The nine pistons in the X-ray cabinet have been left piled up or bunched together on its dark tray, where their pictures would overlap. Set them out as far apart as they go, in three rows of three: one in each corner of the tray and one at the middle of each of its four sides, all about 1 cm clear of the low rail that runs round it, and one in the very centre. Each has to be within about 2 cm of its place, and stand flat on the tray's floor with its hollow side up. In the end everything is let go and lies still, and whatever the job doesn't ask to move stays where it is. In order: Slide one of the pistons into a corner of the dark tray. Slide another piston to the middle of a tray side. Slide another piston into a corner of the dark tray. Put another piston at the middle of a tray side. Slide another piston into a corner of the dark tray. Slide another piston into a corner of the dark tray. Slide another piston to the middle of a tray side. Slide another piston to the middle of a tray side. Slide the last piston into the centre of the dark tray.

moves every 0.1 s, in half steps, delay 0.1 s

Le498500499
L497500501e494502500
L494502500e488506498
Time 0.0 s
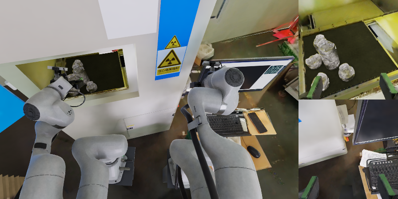C561 R577686377501588547600500498086e557640229 L398682388505554584600501493086e438651226

L489504502e478510496
L484506503500498500500e468514495
L483504507e457518495
L481502510503496497500e446524496
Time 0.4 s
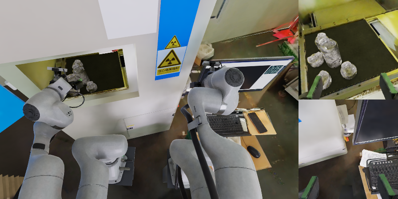C561 R577686377501588547600500498086e557640229 L396684387504555583600502494086e436652226

L479500512505496498500e438528495
L478504514508496496500e432534495
L479506516508498496500e427538496
L481512517508498496500e425542497
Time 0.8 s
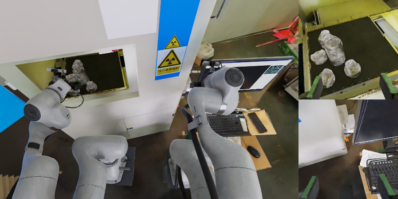C561 R577686377501588547600500498086e557640229 L392687388501555583600503497086e429654226

L483516519508498494500e423544501
L484522520508498494500e423546502
L486528523508498494500e422548504
L489532524508498494500e423550507
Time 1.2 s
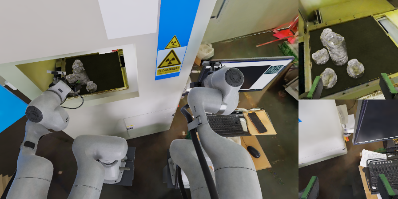C561 R577686377501588547600500498086e557640229 L389692389500555584600503498086e421658226

L493536525508498494500e423552509
L500540525508498494500e426552512
L504544525508498494500e430552513
L508544524508500494500e433552515
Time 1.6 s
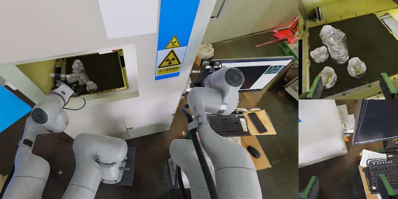C561 R577686377501588547600500498086e557640229 L389701391499554584600503499086e412664227

L510546525508500494500e438552514
L513544524509500493500e442550515
L515542522509502493500e445548517
L516538521508502494500e452544515
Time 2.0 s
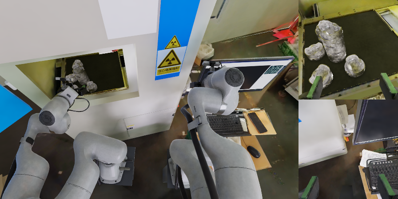C561 R577686377501588547600500498086e557640229 L391711393500553585600501499086e405669229

L515532518508502494500e457540514
L513524517508502494500e464536513
L511516517508502494500e468532512
L505506515508500496500e475526510
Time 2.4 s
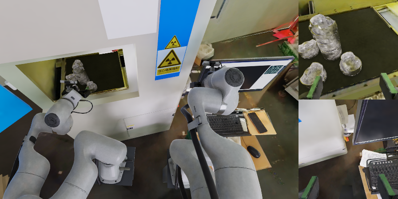C561 R577686377501588547600500498086e557640229 L394717394502553585600500498086e401672230

L502498513508500496500e480522508
L500492513508500496500
L498490512506500496500
L498490512506500496500
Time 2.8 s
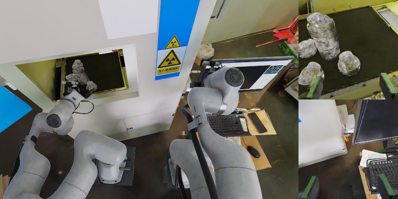C561 R577686377501588547600500498086e557640229 L394718395502552585600500498086e400673231

L498490512505500498500
L499492510
L499494508
L501496504
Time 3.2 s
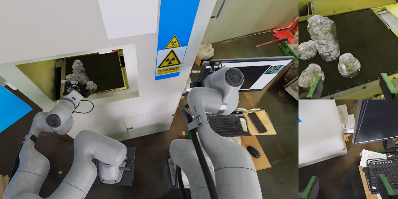C561 R577686377501588547600500498086e557640229 L394718396502551586600499498086e399674231

hold
hold
hold
hold
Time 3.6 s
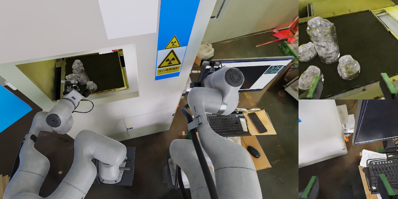C561 R577686377501588547600500498086e557640229 L394717396503550587600499497086e398675232

hold
L494500506498496499495
L490498516498490499495
L472494556494474500500
L457490593490458499500
L442476634488444498500e367524631
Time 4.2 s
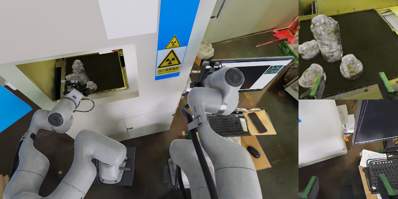C561 R577686377501588547600500498086e557640229 L392718398496552585600499505081e394677235

L435464661489436496500e355490678
L431462673489432496500
L429462672488432498500
L438472646489442500500
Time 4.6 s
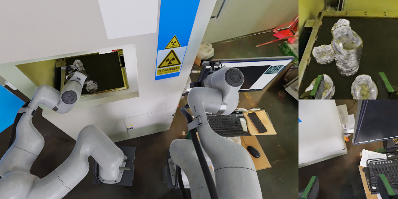C561 R577686377501588547600500498086e557640229 L383716419472559576593498536081e376679255

L442482615490450503500
L455494567492466504500
L465502528494480506500
L472506501496490505500
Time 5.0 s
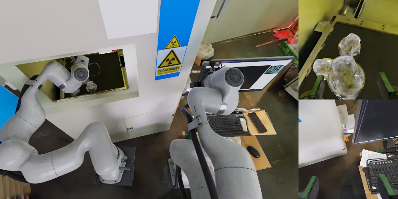C561 R577686377501588547600500498086e557640229 L378715438456562565582498557081e368673282

L477510488496494505500
L484506486496496505500
L489500488
L493496491
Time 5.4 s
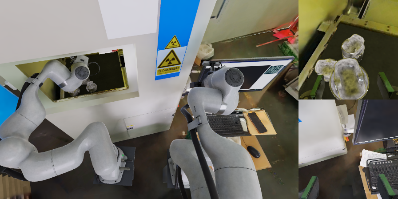C561 R577686377501588547600500498086e557640229 L376717438455562564581498558081e368671283

L493496491
L493496491
L493496491
L494496492
L498496493
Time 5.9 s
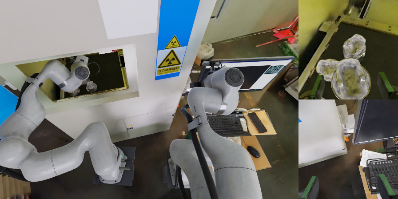C561 R577686377501588547600500498086e557640229 L375716437454562564581500559081e368671283

L502496494
L504498495
L503500497
L503500497
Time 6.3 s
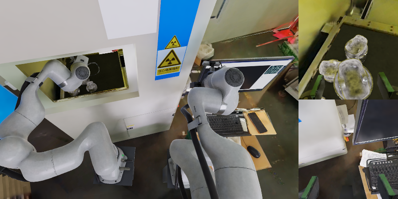C561 R577686377501588547600500498086e557640229 L375716437453561563581502559081e368669283

hold
hold
hold
hold
L503502503502504501500
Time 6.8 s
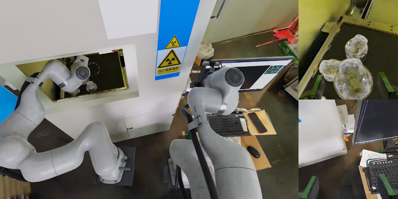C561 R577686377501588547600500498086e557640229 L375716436453562563581502559081e369669283

L506504506503508503500
L503510510503508503500
L500516513503506503500
L494526517503506503500
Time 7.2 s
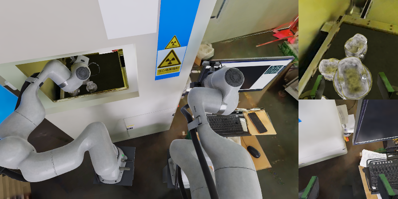C561 R577686377501588547600500498086e557640229 L376716436453562563581502559081e368669283

L493532521503506503500
L496534524504506501500
L498532529504506499500
L500522530506506500500
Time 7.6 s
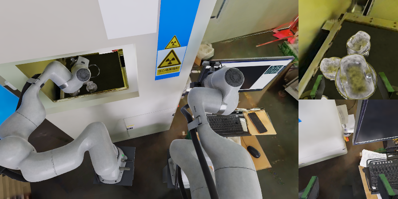C561 R577686377501588547600500498086e557640229 L374720436452562562581504559081e368670283

L500514530506506500500
L501508528506506500500
L501504526506506500500
L501504526507506498500
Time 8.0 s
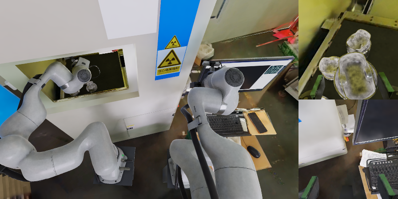C561 R577686377501588547600500498086e557640229 L374722436452562562581504559081e368670284

L501504526505506498500
L501504522505506498500
L501504515
L501502509
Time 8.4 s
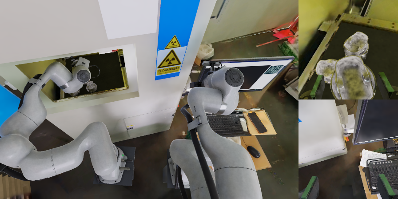C561 R577686377501588547600500498086e557640229 L374723439453560565582502557081e368671285

hold
hold
hold
L499496497
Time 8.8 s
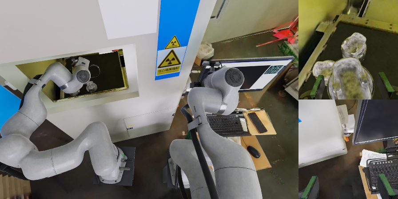C561 R577686377501588547600500498086e557640229 L374723440454560566582501557081e367673285

L499496497
L499496497
L499496497
L499496497
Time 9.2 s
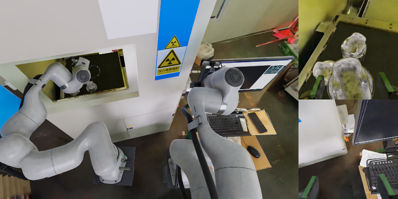C561 R577686377501588547600500498086e557640229 L374723440454560566583501556081e367673285

L499496497
hold
hold
hold
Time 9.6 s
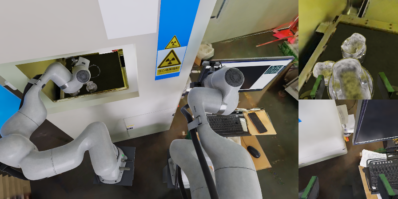C561 R577686377501588547600500498086e557640229 L374723440454560566583502556081e367673285

hold
L499502496
hold
hold
hold
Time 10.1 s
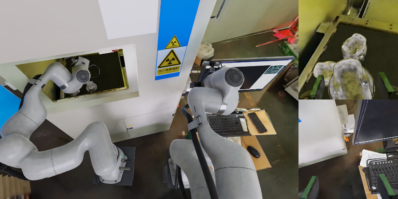C561 R577686377501588547600500498086e557640229 L374722440454560566583501556081e367673285

hold
L503502499497500501460
L503502499497500501460
L501502498498498499460
L501502498498498499460
